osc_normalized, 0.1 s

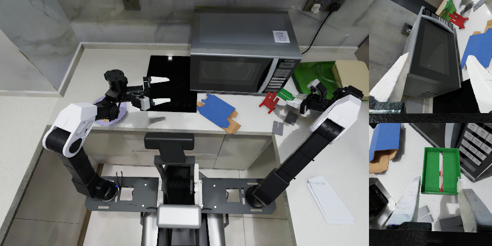R 400 -487 169, 61 65 -46, 71 -70 -4, 50. L 329 67 294, 23 -97 -12, -47 0 -88, 77. Camera -147 -36 888, 49 3 -87, 4 -100 -2

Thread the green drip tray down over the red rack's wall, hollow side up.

[0.000, -0.017, -0.005, -0.007, -0.013, 0.001, 0.20, 0.000, 0.000, 0.000, 0.000, 0.000, 0.000, -0.53]
